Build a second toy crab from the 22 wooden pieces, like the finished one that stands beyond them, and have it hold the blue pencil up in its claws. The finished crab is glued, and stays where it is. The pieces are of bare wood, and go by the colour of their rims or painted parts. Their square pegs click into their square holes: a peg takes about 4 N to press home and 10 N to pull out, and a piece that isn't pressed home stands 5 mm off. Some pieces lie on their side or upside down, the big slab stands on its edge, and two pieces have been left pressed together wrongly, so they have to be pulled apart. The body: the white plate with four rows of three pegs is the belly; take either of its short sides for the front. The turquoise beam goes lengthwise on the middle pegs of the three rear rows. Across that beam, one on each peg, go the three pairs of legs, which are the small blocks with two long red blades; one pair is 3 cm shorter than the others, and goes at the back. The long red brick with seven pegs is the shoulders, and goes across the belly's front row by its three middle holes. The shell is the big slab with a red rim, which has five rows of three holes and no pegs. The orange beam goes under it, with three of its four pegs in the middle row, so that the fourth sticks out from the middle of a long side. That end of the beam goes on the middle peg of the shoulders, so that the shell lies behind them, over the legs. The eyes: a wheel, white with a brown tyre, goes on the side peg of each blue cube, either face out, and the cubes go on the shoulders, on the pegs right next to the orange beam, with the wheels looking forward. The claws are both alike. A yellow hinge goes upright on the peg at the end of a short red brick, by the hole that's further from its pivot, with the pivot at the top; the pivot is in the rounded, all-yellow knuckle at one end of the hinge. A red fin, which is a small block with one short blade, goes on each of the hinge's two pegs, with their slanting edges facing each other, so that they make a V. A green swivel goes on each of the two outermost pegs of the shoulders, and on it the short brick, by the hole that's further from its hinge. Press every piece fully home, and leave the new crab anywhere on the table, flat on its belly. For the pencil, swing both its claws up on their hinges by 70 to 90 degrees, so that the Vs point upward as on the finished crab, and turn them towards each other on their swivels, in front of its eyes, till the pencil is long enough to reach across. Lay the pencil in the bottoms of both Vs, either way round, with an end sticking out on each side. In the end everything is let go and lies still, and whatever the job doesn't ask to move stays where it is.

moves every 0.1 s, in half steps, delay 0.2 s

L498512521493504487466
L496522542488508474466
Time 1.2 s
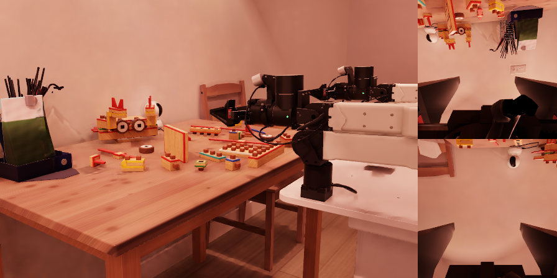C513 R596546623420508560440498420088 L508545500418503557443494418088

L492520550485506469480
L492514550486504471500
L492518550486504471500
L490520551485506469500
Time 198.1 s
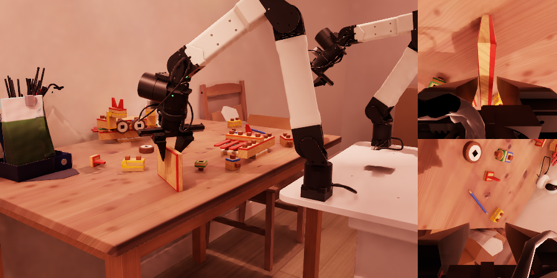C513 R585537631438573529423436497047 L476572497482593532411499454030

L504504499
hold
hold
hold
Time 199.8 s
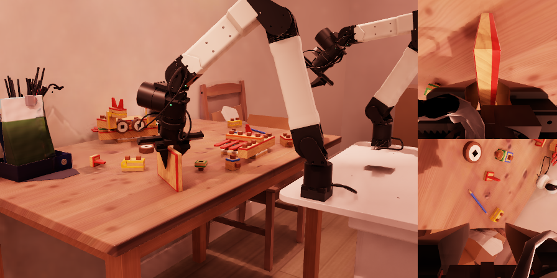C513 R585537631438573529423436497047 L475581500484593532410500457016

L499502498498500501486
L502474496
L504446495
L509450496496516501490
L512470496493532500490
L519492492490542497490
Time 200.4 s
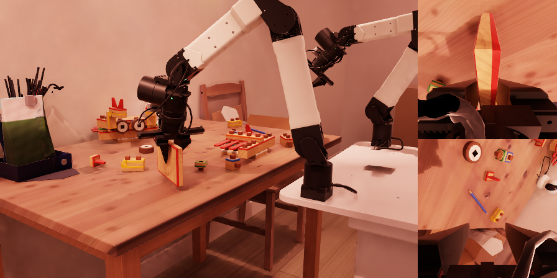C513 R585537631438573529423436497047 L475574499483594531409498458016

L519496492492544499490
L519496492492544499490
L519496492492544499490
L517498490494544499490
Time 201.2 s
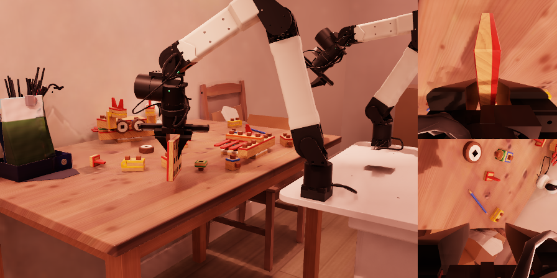C513 R585537631438573529423436497047 L480574496499597526401497510016

L520496490498544494490
L522496489500544493490
L523498491501544494490
L525498490501544494490
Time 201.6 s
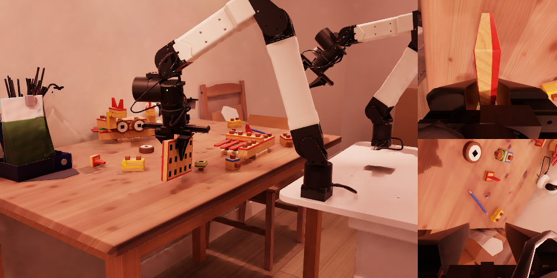C513 R585537631438573529423436497047 L481574494506597523406498533016

L523496491503544493490
L522496489504544492490
L525496490504544492490
L525496490504544492490
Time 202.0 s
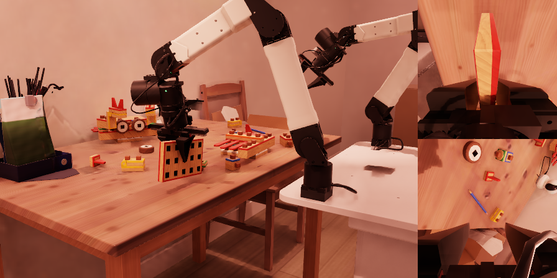C513 R585537631438573529423436497047 L484575492515597521420500559016

L525494490506544491490
L525496490507544490490
L526498488507544490490
L523498494506528491490
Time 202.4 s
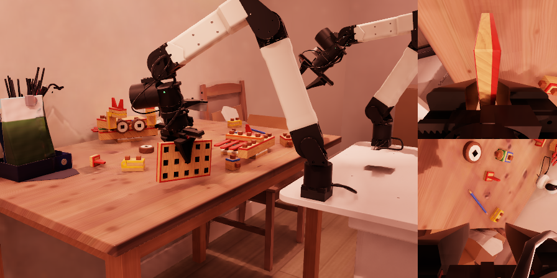C513 R585537631438573529423436497047 L486575491523596518438500579016

L516500495504518492490
L515504497503514493490
L516508495503514493490
L516508495503514493490
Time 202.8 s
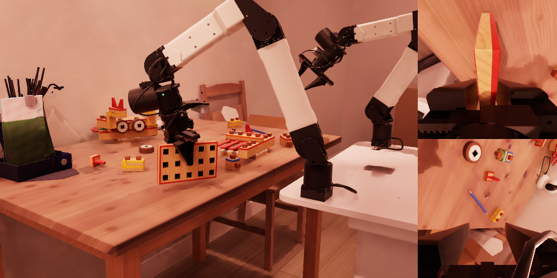C513 R585537631438573529423436497047 L487576490528595517450499587016

L512504496504510495490
L510498497502504496490
L512496499
L510494500
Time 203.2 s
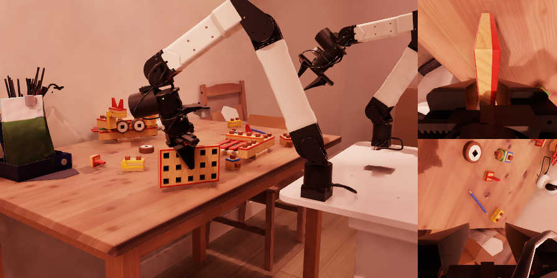C513 R585537631438573529423436497047 L488578489529594516455499589016

L510492500
L510492500
L508494501
L506496501
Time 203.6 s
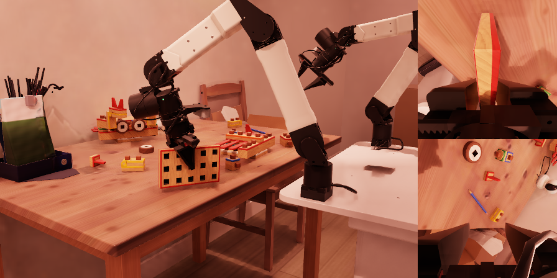C513 R585537631438573529423436497047 L489578489530594516455499589016

L503496500
hold
hold
hold
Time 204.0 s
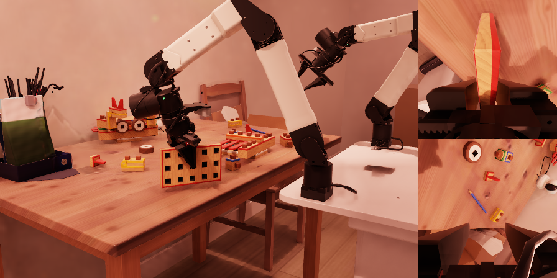C513 R585537631438573529423436497047 L489578489531594516456500590016

hold
L500510500
L500520500502502499490
L500522500
L500520500
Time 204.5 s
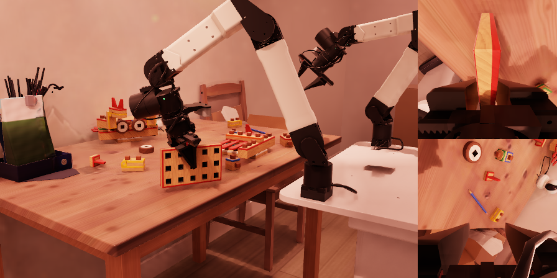C513 R585537631438573529423436497047 L489578489532593516456499590016

L498512501500500500516
L498508501500500500516
L500506500500500500512
L499506498
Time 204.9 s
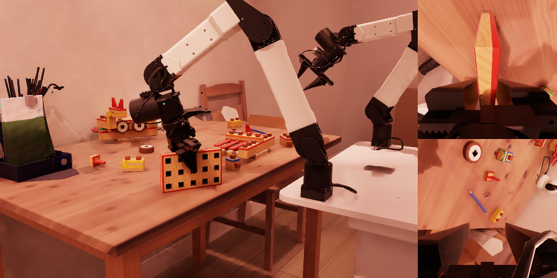C513 R585537631438573529423436497047 L489580489532593517456499590023

L499506498
L499506498
L499504498
L488472494
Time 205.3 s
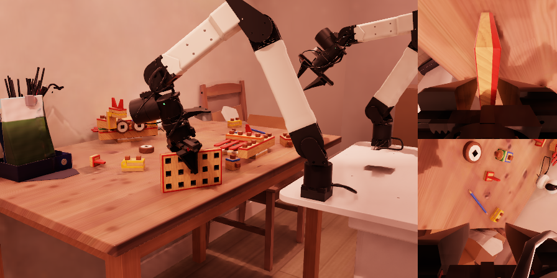C513 R585537631438573529423436497047 L489580489532593517456499590030

L479438488
L481406484
L491388484
L526418478487490492500
